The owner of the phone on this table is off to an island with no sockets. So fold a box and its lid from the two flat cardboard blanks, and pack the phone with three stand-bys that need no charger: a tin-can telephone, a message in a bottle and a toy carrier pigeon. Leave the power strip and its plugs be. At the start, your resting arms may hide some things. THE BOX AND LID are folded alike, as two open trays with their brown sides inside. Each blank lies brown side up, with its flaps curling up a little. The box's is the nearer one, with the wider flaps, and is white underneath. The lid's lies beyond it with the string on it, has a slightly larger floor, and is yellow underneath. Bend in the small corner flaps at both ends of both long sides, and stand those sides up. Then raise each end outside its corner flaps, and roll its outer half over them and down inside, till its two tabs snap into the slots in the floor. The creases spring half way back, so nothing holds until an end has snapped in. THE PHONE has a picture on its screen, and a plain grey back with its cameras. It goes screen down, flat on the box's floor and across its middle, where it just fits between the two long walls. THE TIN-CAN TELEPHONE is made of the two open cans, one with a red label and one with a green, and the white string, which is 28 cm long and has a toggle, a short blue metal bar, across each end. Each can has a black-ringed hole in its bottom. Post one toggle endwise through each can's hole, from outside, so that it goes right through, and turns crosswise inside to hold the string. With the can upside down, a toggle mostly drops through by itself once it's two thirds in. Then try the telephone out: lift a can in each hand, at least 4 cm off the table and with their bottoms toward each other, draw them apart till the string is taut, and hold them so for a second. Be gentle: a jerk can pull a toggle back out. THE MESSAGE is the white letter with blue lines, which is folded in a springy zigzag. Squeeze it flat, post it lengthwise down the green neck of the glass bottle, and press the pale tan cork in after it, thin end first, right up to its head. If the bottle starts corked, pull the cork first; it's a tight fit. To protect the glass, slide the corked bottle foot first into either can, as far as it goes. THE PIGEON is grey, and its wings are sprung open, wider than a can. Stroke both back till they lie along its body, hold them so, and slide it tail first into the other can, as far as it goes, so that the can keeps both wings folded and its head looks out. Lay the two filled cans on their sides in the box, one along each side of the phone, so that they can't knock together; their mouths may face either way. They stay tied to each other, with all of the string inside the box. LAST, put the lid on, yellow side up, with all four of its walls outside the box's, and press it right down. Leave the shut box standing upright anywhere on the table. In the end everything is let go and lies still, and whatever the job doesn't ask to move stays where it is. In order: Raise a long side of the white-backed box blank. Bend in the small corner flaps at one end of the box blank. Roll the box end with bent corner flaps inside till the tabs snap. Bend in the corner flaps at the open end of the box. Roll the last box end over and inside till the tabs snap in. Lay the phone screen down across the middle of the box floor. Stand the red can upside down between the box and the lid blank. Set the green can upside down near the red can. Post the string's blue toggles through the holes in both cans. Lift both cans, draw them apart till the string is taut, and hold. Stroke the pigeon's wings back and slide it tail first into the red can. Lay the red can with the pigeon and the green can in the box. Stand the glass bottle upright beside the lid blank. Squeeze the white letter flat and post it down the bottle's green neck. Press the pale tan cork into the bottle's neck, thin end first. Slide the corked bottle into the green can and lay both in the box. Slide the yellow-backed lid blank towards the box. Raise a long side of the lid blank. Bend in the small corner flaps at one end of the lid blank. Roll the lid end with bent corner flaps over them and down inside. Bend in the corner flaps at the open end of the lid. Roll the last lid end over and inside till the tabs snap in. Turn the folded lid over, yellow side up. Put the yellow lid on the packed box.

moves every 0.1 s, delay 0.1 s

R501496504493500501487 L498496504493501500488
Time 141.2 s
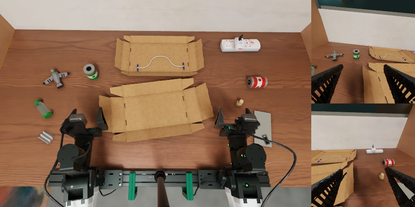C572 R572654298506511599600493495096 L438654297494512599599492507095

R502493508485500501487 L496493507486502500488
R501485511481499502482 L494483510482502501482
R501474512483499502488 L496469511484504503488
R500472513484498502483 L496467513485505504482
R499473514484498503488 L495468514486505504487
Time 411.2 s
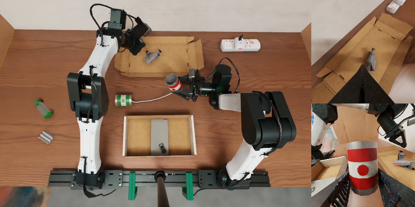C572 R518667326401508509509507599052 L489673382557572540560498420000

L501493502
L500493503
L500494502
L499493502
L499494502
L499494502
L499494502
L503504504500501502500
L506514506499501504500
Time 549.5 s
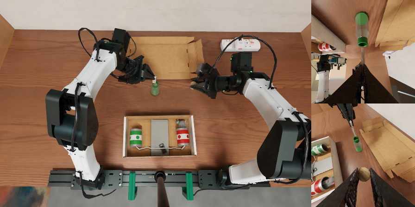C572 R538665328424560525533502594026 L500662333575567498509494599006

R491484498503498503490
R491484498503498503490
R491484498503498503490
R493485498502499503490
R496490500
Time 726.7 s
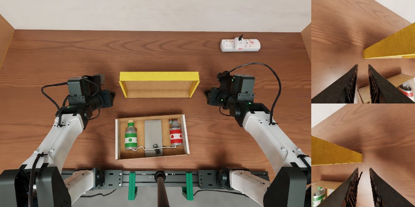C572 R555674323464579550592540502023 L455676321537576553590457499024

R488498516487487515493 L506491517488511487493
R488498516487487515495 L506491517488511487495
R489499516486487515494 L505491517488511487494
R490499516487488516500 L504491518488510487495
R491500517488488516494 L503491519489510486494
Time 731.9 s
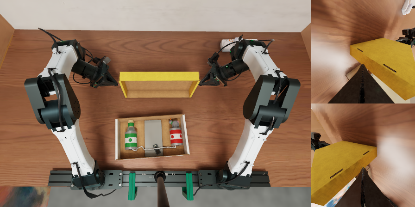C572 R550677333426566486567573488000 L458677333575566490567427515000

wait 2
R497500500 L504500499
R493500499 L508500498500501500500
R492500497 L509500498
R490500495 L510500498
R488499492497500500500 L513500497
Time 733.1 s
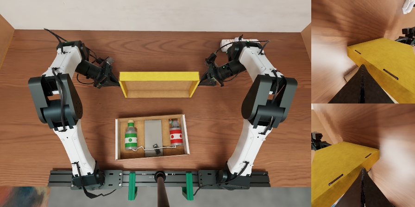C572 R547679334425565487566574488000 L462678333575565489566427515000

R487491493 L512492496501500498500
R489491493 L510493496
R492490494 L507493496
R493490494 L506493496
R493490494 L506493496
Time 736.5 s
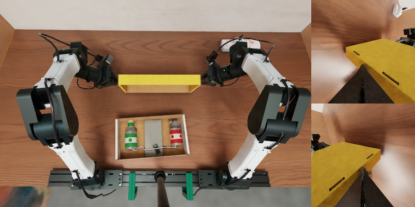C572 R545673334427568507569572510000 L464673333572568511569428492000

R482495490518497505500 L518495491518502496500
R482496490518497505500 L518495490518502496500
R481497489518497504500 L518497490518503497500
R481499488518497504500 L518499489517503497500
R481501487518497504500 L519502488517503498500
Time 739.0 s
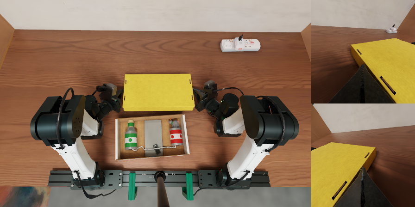C572 R545690332442531575582520554000 L463689331554530578584479450000

R479509490497489504500 L520508491497511497500
R479509490497489504500 L520508491497511497500
R479509490497489503500 L520508492498511497500
R479509490497489503500 L520508492498511497500
R479509490497489503500 L521508491497511497500
R479509490496489503500 L520508492497511497500
R479509490496489503500 L520508492498511497500
R492509492496493502500 L507507493497506499500
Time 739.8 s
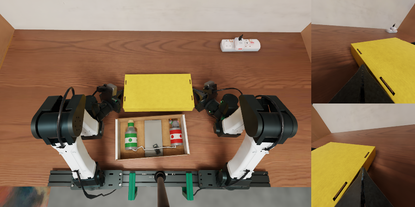C572 R545690332442531575582520554000 L463689331554530578584479450000

R503508494496497501500 L497508494496503500500
R509507495496499501500 L491507495497501500500
R512503498490500500500 L487500498492500501500
R515500500484501499500 L485498500485499501500
R515491507484501498500 L484489507484499502500
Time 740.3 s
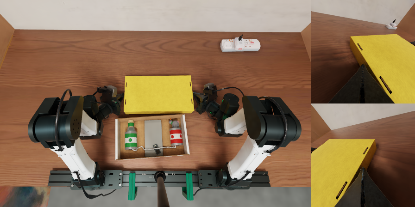C572 R545694328440541569580530552000 L464694326557541571582469452000

R515485515486501497500 L484484516487499503500
R517486517485502496500 L482485518486499504500
R518488517485502496500 L481487518485498504500
R518490517485502496500 L481489518486498504500
R517492517484502496500 L482490518486498504500
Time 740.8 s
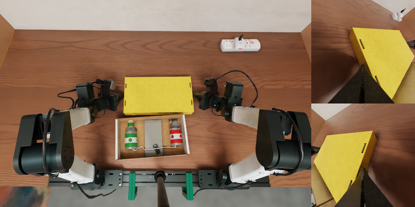C572 R546692327438562548578548540000 L463691325560562551580452464000

R516495517483502495500 L483494517484498505500
R515499517483502495500 L483499518483498505500
R515508516481503494500 L483507517482498505500
R514516512478503494500 L485515513479499506500
R515518512478502493500 L486517511478499506500
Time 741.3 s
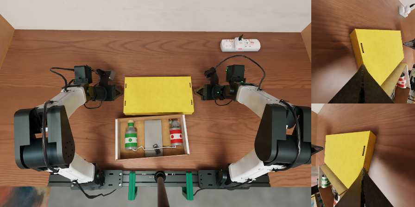C572 R546688328437574524578559522000 L462688327561574527579441482000

R514518512478502493500 L486517513479500506500
R512518511478501493500 L486517512479500506500
R511518509477501493500 L488518510478500505500
R511517508485501494500 L489517509486501506500
R512516508493501494500 L489516508494501506500
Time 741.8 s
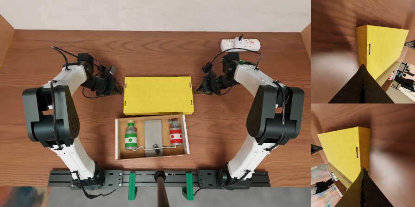C572 R547690330438579500579562504000 L461689329561579503579439501000

R512514505497501494500 L489514505498501505500
R512514504497501495500 L490513504498500505500
R512515503497501495500 L490513503498500505500
R512514503497501495500 L490513503498500505500
R512514503497501495500 L490513503498500505500
R512514503497501495500 L489513503498500504500
R512514503497501495500 L489513503498500504500
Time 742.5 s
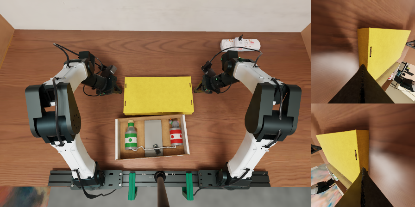C572 R547690330439579500579561504000 L461690329560580503580440501000

R512514503497501495500 L491512503498500504500
R510512502497501496500 L491510503498500503500
R508508501498501497500 L491509503498500503500
R505503502 L492510502498500503500
R504501502 L492510502499500503500
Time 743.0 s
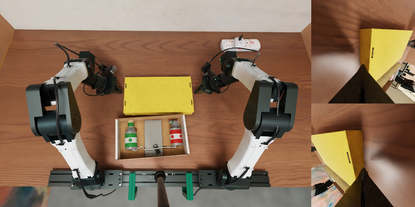C572 R548693331442581497581558502000 L461690330559580502580441501000

R503501502 L492510502499500503500
R503502501 L492510502498500503500
R503502501 L492509501498500503500
R503501500 L492510502499500503500
R503501501 L492509502499500503500
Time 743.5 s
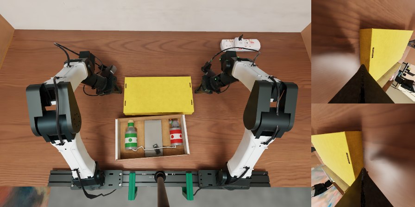C572 R549693331442582497582558502000 L460690330559581502581441501000

R502500501 L492509502498500503500
R502500501 L492509501498500503500
R503501501 L492509502
R503501501 L492509502
R502501500 L492509502
R502501500 L492509502
R502500500 L491512503498500503500
R502501500 L490513502498501503500
R502501500 L492510501
R502500500 L496503501
R502501500 L499497501501500500500
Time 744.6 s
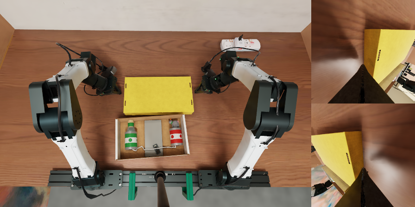C572 R549693331442582497582558502000 L459693330557582500582443502000

R502500500 L499497501
R503501500 L498497500
R502501500 L498498500
R502501500 L499497501
R502501500 L499497500
R502501500 L499497500
R502501500 L498497500
R502501500 L498497500
R502501500 L498498500
R502500500 L499497500
L499497500
L499497500
L498497500
L498497500
L499497500
L499497500
L499498500
L499498500
L499498500
L499497500
L499497500
L499498500
L499498500
L499498500
L499498500
R498500498 L501498498
R495500495 L504498495
R493501493 L506498492
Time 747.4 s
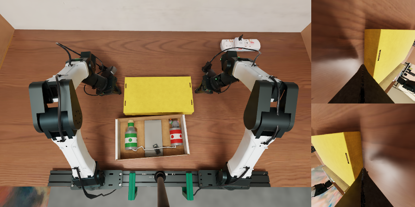C572 R549693331442582497582558502000 L459694330557582500582443502000

R491501489 L508497490
R491499489 L508494492
R489496490 L510493492
R489492493503498500500 L508494494
R488489496504498501500 L509495495
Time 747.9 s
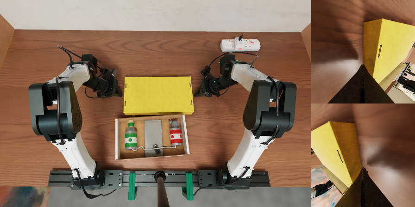C572 R548696328442581495582558498000 L461694327557582500582443502000

R488488497504498501500 L510495495501499499500
R488489497504498501500 L510495496
R487489497504498502500 L510493496501499498500
R486488497504498503500 L511493498501499497500
R486487497504498503500 L511493497500500497500
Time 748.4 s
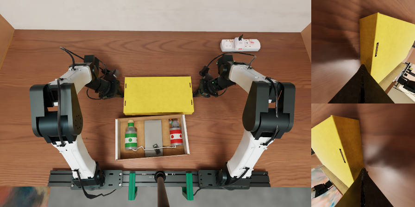C572 R546696327442582495582558499000 L463694326557582500582443502000

R487487497504498503500 L509494497
R489487498504498503500 L507494498
R490487498503498503500 L506494498
R490487498503498503500 L506494498
R490487499504498503500 L506494498
R490487499504498503500 L506494498
R490487498503498503500 L506494498
R490487498503498503500 L505495498
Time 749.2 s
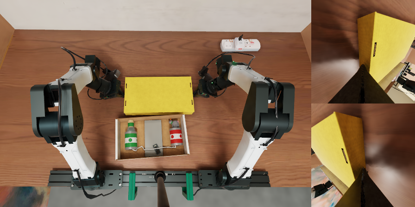C572 R546696327442582495582558499000 L464693326558582501582442502000

R490487499504498503500 L505496498
R490487499504498503500 L505498498
R490487499504498503500 L505499498
R490487498503498503500 L505499498
R490487498503498503500 L505499498
R490487499504498504500 L504498499
R489487500504498504500 L504498499
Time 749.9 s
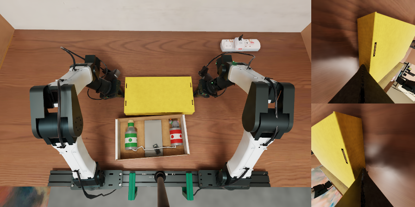C572 R546696327443582495582557499000 L464693326558582501581442502000

R489487499504498504500 L504498500
R489487498503498504500 L504498500
R489487498503498504500 L503498500
R489487499504498504500 L504498500
R489487499504498504500 L504498500
R489487498503498504500 L503498500
R489487498503498504500 L503498500
R489487499504498504500 L504498500
R489487499504498504500 L504498500
R489487498503498504500 L504498500
R483488498503497507500 L509494498501501495500
R476489497503497509500 L515490497501501492500
R476472494503497510500 L515469494500501492500
R475454490503497510500 L514449493500501493500
R475435486504496510500 L512433492503501493500
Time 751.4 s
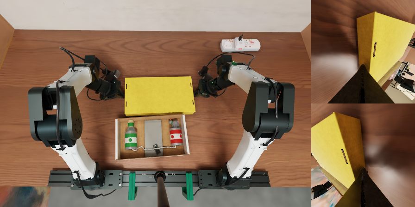C572 R546695325444582494583556498000 L465687321559581497581441505000

R474422486506496511500 L510426498507501494500
R472430483507496511500 L507443489507500494500
R470443478508496512500 L503462479505500494500
R469454473506495512500 L500478471502499494500
R466467461502495512500 L497491463499499494500
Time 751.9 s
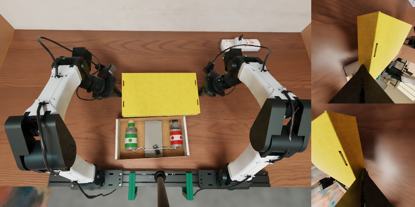C572 R546675319445583497583555501000 L465666313559580503580441503000

R465475456502494512500 L495497462500499495500
R465479453501494512500 L495498460500499495500
R466480453502495512500 L495498460501499495500
R467483454502495512500 L495498460501499495500
R468485455502495512500 L495499462501500495500
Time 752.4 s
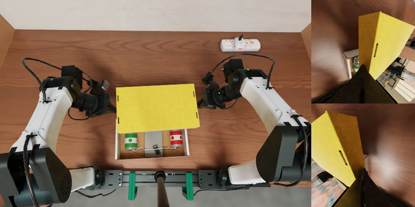C572 R542672304445583494583555503000 L462666297560580504580440507000

R470486458502495512500 L497500465501500495500
R473486462501496512500 L499500469501501495500
R475487466501496512500 L500500474501501496500
R475487473501496512500 L501500482501501496500
R477488476501497512500 L502500485501501496500
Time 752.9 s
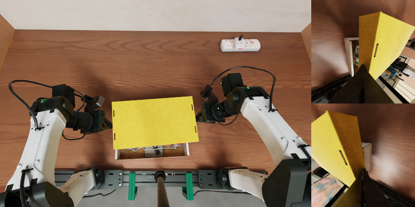C572 R540672291445583494583555505000 L459666283559580506580440508000

R478489478501497512500 L503500486500501495500
R478489479501497512500 L503499487500501495500
R478489481501497512500 L503499490500500495500
R479489482501497512500 L503499491500500495500
R479489483500497512500 L504499491500500495500
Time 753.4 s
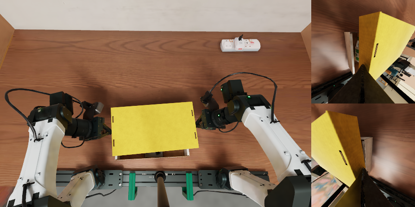C572 R540672285445583494583555505000 L459666278559580506580441507000

R479489483500496512500 L504499491500500495500
R479489484500496512500 L504499493500500495500
R479489485500496512500 L503499496500500495500
R479489487500496513500 L503499498499500494500
R479490488500496513500 L504499499499500494500
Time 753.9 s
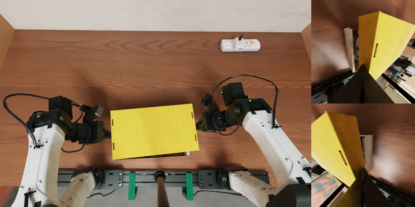C572 R540672283445584495583555505000 L459667275559581506580441506000

R479490489500497513500 L504499499499500494500
R479489489500497512500 L504499500499500495500
R479488489500497513500 L504498500499500495500
R479488490500496513500 L504498500499500495500
R479489490500496512500 L504498500499499495500
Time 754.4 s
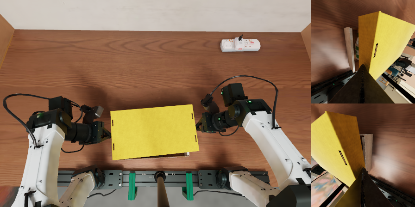C572 R540672283445584495583555505000 L459667275559581506580441506000

R479489490500496512500 L504498500499499495500
R478489489498497512500 L502501501497500494500
R476490487495497511500 L500504501495500493500
R475490486494497511500 L499506501493500493500
R474491487493497510500 L499507501492500493500
R474491488493497510500 L499506501492500493500
R474490489492498510500 L499505502492499492500
R474488491493498511500 L499504503493499492500
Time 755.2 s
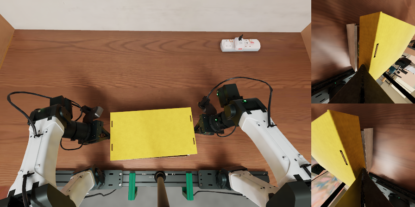C572 R538674279448584487585553500000 L457671274561580498579440512000

R474486493494499511500 L499503505494499492500
R475485495496499512500 L500501506496499493500
R474485496496499512500 L499500507496498493500
R473485496495498512500 L499500507496498493500
R474485496496498512500 L499499507497498493500
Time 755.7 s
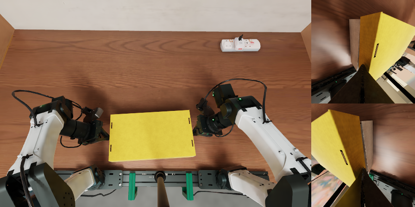C572 R537674278449584481586551496000 L456674274562578491578439517000

R475485497498499512500 L501497507498498494500
R476484497500499513500 L502495508500498494500
R477484498500499513500 L502495507500498494500
R477484498500498513500 L503495507500498494500
R477484498500498513500 L503495507500498494500
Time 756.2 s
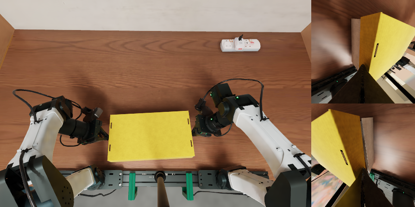C572 R536674277450584479586550494000 L455674274562578490578440517000

R477484498500498513500 L503495507500498494500
R477484498500498513500 L503495507500498494500
R477484498500498513500 L503495507500498494500
R476484501501498513500 L502496510501498494500
R476484505502498513500 L502497513501498494500
R476487504502498513500 L502500513501498494500
R476490501501498513500 L502503512501498494500
R477490500501498513500 L503502510501498494500
R478492498500498513500 L504503507501498494500
R478495497500498513500 L504505506500498494500
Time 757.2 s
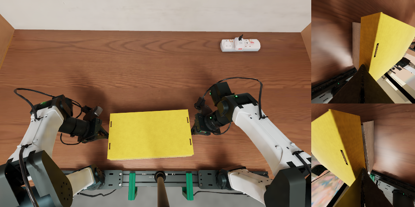C572 R536675279450584480586550495000 L455676276562578491578439516000

R479495495500498513500 L505505504499498494500
R480494493499498512500 L506504501498498493500
R480493491498498512500 L506502500498498493500
R480493492498498512500 L506501500498498493500
R480493491498498512500 L506501500498498493500
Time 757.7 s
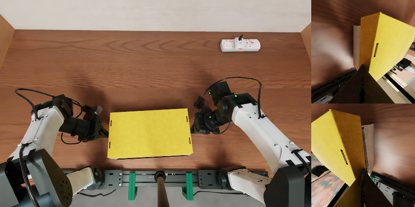C572 R536675280449584481586551495000 L454677276562578492578439516000

R480493492498498512500 L506501500498498493500
R480492491498498512500 L506501501498498493500
R480492492499498512500 L506500501498498493500
R480492492499498512500 L506500501498498493500
R481496490499498512500 L506503500498498493500
R482499489499498512500 L507505499498498493500
R484499487498498512500 L508506497498498493500
R486496486498498512500 L509505497498498493500
R488494486499498512500 L510503496498498493500
R491492487500498513500 L511502497498498494500
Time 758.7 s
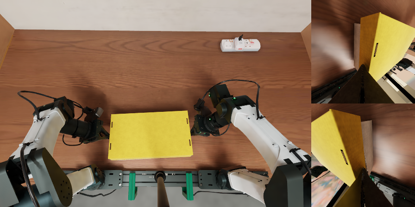C572 R536678278450584480586550494000 L455679275563578492578439516000

R492491486501498512500 L512500497499498494500
R493490487502497512500 L512499496499498495500
R490490488502497511500 L512498496499498495500
R488492490501497511500 L513498496499498494500
R487494491501498511500 L512498497498497494500
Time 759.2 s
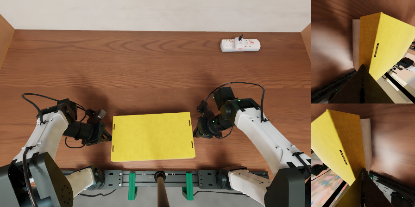C572 R539678277448583481585552495000 L457680273563578492578439515000

R486496491502498512500 L512498496498497494500
R485497492503498512500 L511498497498497494500
R483497493503497513500 L510497499498498494500
R483496494503497513500 L509499500500498495500
R482496494504497513500 L508500501502498496500
